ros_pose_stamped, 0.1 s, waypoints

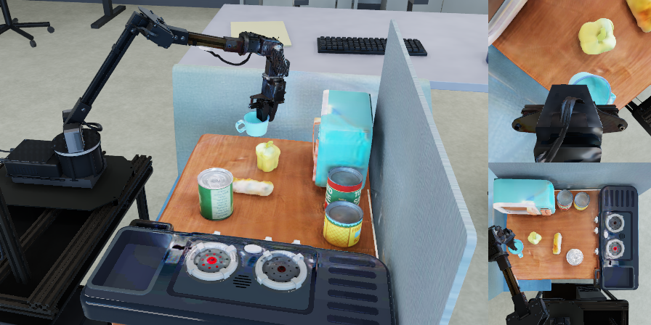R 380 182 87, -10 -8 -99, -73 -67 13, 6. Camera 462 -796 598, -11 83 -55, 99 13 -1
pose: {position: {x: 0.3796, y: 0.1818, z: 0.0873}, orientation: {x: 0.913, y: -0.403, z: -0.028, w: 0.056}}
gripper: {position: 0.0061}

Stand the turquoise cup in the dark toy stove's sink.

pose: {position: {x: 0.3791, y: 0.1816, z: 0.0891}, orientation: {x: 0.916, y: -0.398, z: -0.020, w: 0.051}}
gripper: {position: 0.0000}
